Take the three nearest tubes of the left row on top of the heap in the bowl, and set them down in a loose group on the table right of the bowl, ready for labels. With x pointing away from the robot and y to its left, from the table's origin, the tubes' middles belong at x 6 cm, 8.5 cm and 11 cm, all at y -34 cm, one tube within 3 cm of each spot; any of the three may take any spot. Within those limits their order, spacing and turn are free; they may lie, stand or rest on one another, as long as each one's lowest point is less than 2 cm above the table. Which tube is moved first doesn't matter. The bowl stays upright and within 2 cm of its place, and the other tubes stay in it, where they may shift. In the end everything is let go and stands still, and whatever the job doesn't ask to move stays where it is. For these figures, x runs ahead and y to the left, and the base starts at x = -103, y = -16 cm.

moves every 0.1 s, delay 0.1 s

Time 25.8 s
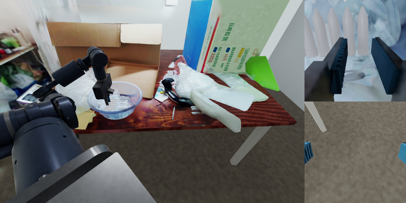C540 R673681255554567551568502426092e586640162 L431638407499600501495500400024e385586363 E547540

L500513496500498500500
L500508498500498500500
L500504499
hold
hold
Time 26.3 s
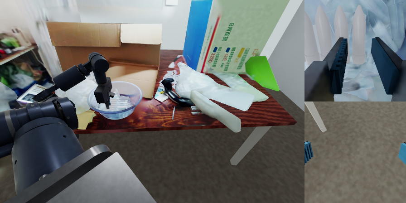C540 R673681255554567551568502426092e586640162 L431643406499600501498501400024e385590361 E547540

hold
L500504499
L500507497
L500508497
L500509498
L500505495
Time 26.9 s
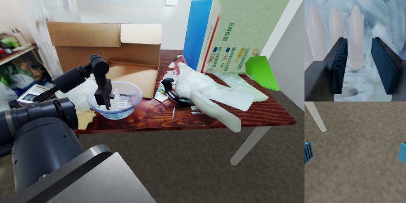C540 R673681255554567551568502426092e586640162 L431646405499600501499501400024e384592360 E547540

L500502492
L500501492
L500500493
L499501498
L500502504
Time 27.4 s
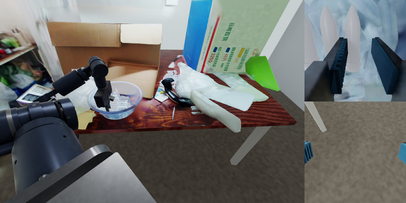C540 R673681255554567551568502426092e586640162 L431647402499600501498501400024e384594359 E547540

L500505504
L500507502
L500505501
L500503500
L500502500500500500484
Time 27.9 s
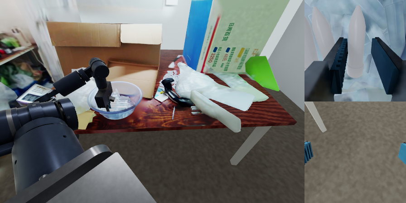C540 R673681255554567551568502426092e586640162 L431649403499600501498501400024e384594359 E547540

L500501500500500499484
L500501500500500500494
L500501500500500500495
L500500500500500500495
hold
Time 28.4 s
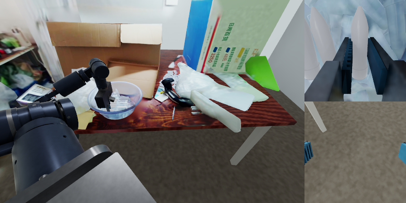C540 R673681255554567551568502426092e586640162 L431649403499600501498501400014e384594359 E547540

L501486500
L503471500
L520459504
L536454506
L548458507500502500490
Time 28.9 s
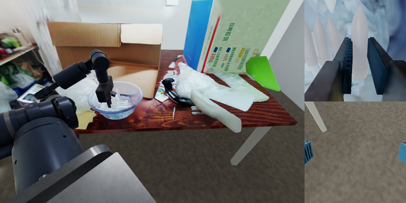C540 R673681255554567551568502426092e586640162 L439634403499600500499500400014e388583366 E547540

L548468507
L531478506
L542479508502502499490e540514521
L559480508501503499490
L568484508501503498490
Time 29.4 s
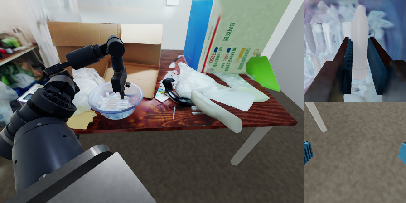C540 R673681255554567551567502426092e586640162 L463623407499600500496500400014e406568378 E547540

L568489508
L567498508500502500490
L567505507500503500490
L560521506
L553535506500502499490
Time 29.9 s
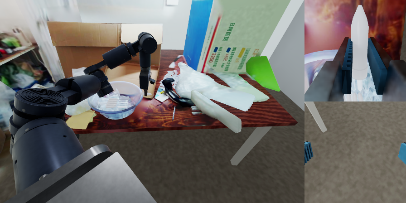C540 R673681254554567551567502426092e586640162 L497625411499600500493500400014e438574383 E547540

L537548503500502500490e533526490
L524555501500502500490e521532490
L513553500
L509547500500502500490
L504538500
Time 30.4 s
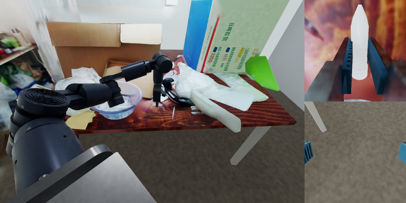C540 R673681255554567551567502426092e586640162 L510650413500600500489500401014e450584380 E547540

L502530500
L501520500
L500513500
L500507500
L500502500
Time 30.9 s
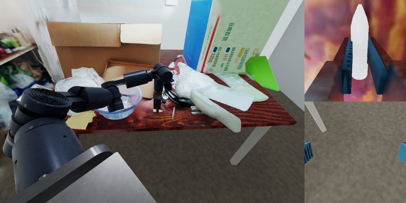C540 R673681254554567551567502426092e586640162 L510660413500600500488500401014e451589378 E547540

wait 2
L500501500
L500502500
L500503500
L500503500
L500503500
L500503500
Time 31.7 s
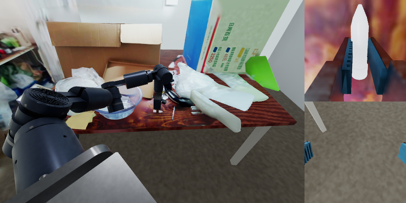C540 R673681254554567551567502426092e586640162 L510661413500600500489500401014e451589378 E547540

L500502500
L500502500
L500503500
L500500500
L500500500
L500500500
L500499500
L500498500
L500498499
hold
L500500500500500500514
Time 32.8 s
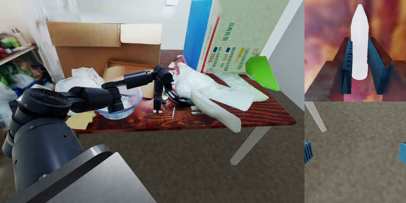C540 R673681254554567551567502426092e586640162 L510662413500600500488500401014e451589378 E547540

L500500500500500500509
L499484500
L499470500
L496452501
L491439501
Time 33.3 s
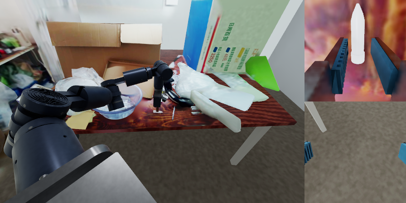C540 R673681254554567551567502426092e586640162 L509650412499600500488500401023e449584379 E547540

L483436502500499500500
L477438502500498500500
L461452503e475489506
L447465504501498500500e462497505
L437483504
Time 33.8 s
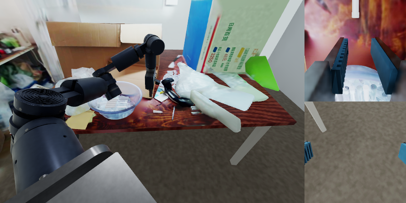C540 R673681254554567551567502426092e586640162 L492622413500600500491500400023e438575382 E547540

L434494504500498500500
L432503503
L432508502500498500500
L434515500500497501500
L436520499
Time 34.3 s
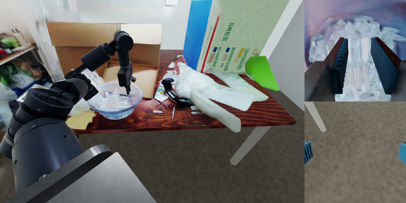C540 R673681255554567551567502426092e586640162 L460622415500600500494500400023e411576380 E547540

L444523498500498501500
L450525496e460508476
L460527494499498501500e474520478
L468527494
L480525493500498500500
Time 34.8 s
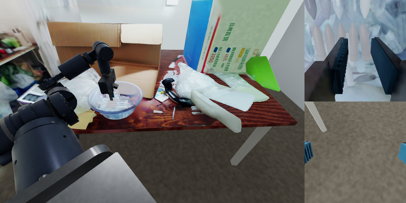C540 R673681255554567551567502426092e586640162 L434635413500600501497501400023e390582368 E547540

L488523493
L494517495
L498511496
L500505498
hold
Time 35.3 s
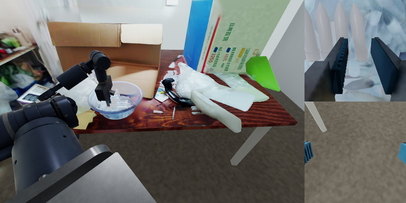C540 R673681255554567551567502426092e586640162 L430643411499600501498501400023e388591364 E547540

hold
hold
L501504499500492500500
L503507498500484500500
L502506498500489500500
L501506498500497500500
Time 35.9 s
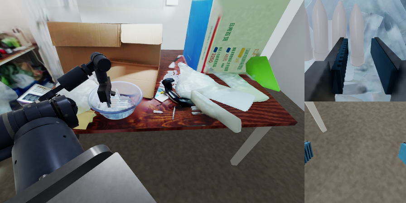C540 R673681255554567551567502426092e586640162 L431645410499600500512501401023e388592363 E547540

L500507498
L500504496
L501501493
L501501492
L501500493
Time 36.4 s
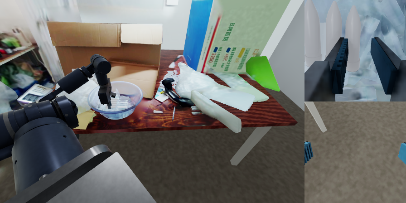C540 R673681255554567551567502426092e586640162 L432646408500600501513501401023e388595362 E547540

L500501499
L499502505
L499505504
L500507502
L500505501
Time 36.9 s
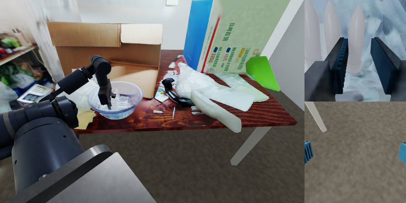C540 R673681255554567551567502426092e586640162 L432648408500600501513501401023e388595361 E547540

L500504500
L500502500500500500485
L500501500500500500485
L500500500500500500494
L500500500500500500494
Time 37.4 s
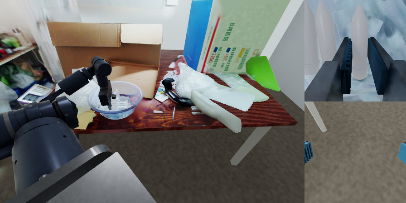C540 R673681255554567551567502426092e586640162 L432649408500600501513501401015e388595361 E547540

L500500500500500500494
hold
L502486500
L504471500
L519459500
L534453500500501500490
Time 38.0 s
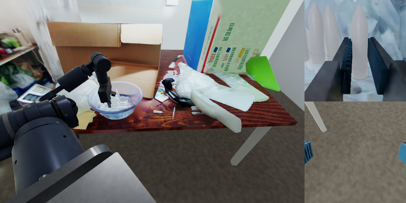C540 R673681255554567551568502426092e586640162 L433642408499600500514500401015e390591364 E547540

L547457500500504500490
L554463500501505500490
L558471500501504500490
L563476500501504499490
L567484499501505499490
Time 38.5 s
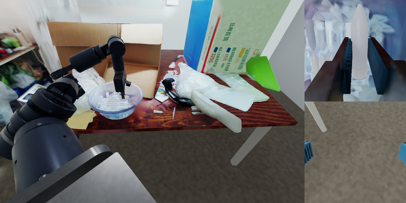C540 R673681254554567551567502426092e586640162 L463622407499600500507500400015e408573379 E547540

L568490498500506499490
L567500497500506499490
L566507497500505499490
L557524498500504500490
L550538498501504500490
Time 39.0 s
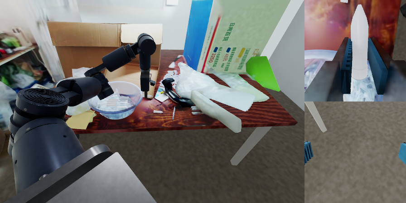C540 R673681254554567551567502426092e586640162 L494624406499600500499500400015e436576383 E547540

L534550497500505500490
L521556498500505500490
L512553499500504500490
L508547498499504500490
L504537499500503500490
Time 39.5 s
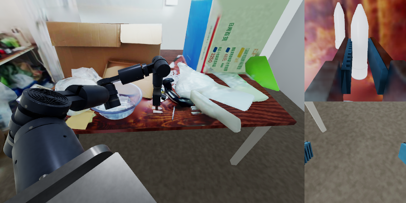C540 R673681254554567551567502426092e586640162 L508649406500600500491500400015e446586380 E547540

L501530499
L500520500
L500513500
L500506500
L500502499
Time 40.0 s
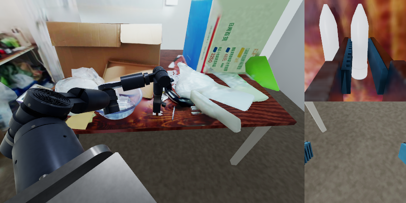C540 R673681254554567551567502426092e586640162 L509661406500600501489501401015e446592378 E547540

hold
hold
L499500500500501500514
L500500500500501500508
L500485501
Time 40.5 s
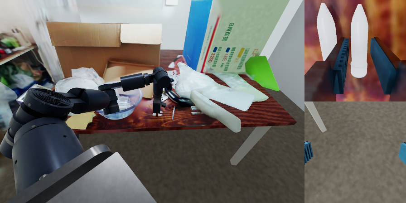C540 R673681254554567551567502426092e586640162 L509661406500600500488500401024e446590378 E547540

L499470501
L495452501
L491440502
L484437505500499500500
L478438506500498500500
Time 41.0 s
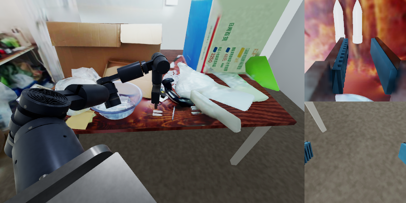C540 R673681254554567551567502426092e586640162 L505636406499600500489500401023e443582381 E547540

L462452509
L449465512500498500500
L439482514
L436493514500498500500
L434503513
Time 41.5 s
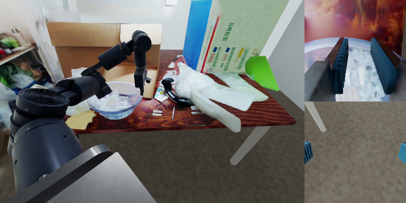C540 R673681255554567551567502426092e586640162 L478620412500600500493500400023e425574382 E547540

L434508512500498500500
L436515510
L437519508500498501500
L444523505
L451526503500498501500
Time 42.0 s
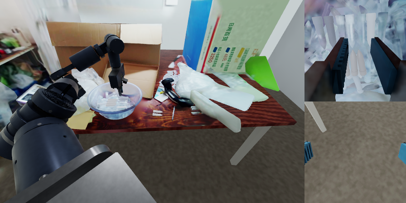C540 R673681255554567551567502426092e586640162 L448627417500600500495500400023e400574376 E547540

L460527501
L468527499500498501500
L480525496
L488523494499498500500
L495516495
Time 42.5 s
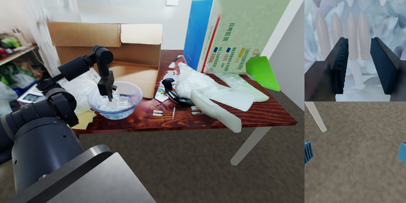C540 R673681255554567551567502426092e586640162 L432640417500600501500501400023e389581368 E547540

L499511496
L500505498
hold
hold
hold
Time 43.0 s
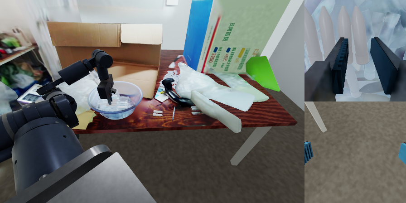C540 R673681255554567551567502426092e586640162 L431643416499600500500500400023e388585366 E547540

L500504498500493500500
L500507496500486500500
L500505496500490500500
L500505497500497501500
L500506498
L501504496
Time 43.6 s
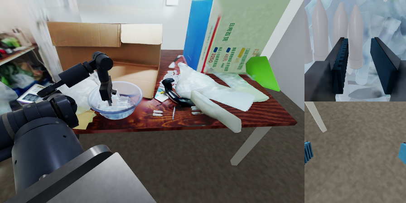C540 R673681255554567551567502426092e586640162 L431646415499600500513500401023e388587365 E547540

L501502493
L501501493
L501500494
L500500496
hold
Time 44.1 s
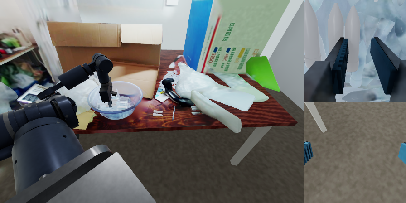C540 R673681255554567551567502426092e586640162 L432646412499600501513501401023e388589364 E547540

hold
hold
L500501503
L499502506
L499502504
